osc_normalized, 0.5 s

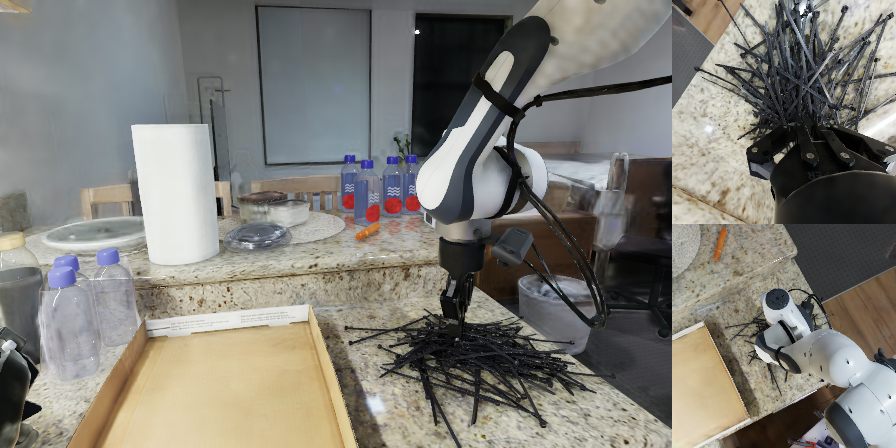R 483 -58 45, 0 0 -100, -53 85 1, 14. Camera 1 412 399, 87 -42 -25, -44 -90 -1

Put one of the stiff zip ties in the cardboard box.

[0.000, 0.000, 0.000, 0.000, 0.000, 0.000, 0.69]
